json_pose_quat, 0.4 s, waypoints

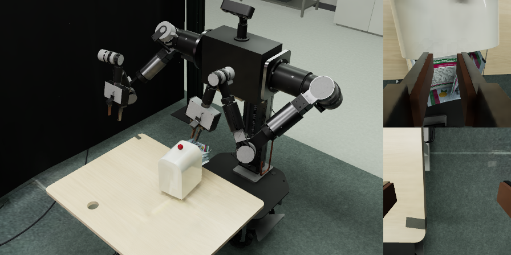R 407 -464 149, 25 3 -97, -1 -100 -3, 74. L 383 58 252, 17 -21 -96, 3 -98 21, 17. Camera 1504 1044 1321, -62 -55 -56, -67 75 0
{"right": {"position": [0.407, -0.464, 0.149], "rotation": [0.015, -0.992, 0.005, -0.127], "gripper": 0.074}, "left": {"position": [0.383, 0.058, 0.252], "rotation": [0.106, 0.991, 0.026, 0.082], "gripper": 0.017}}

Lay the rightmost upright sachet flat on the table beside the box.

{"left": {"position": [0.331, 0.001, 0.218], "rotation": [0.104, 0.990, 0.031, 0.087], "gripper": 0.016}}
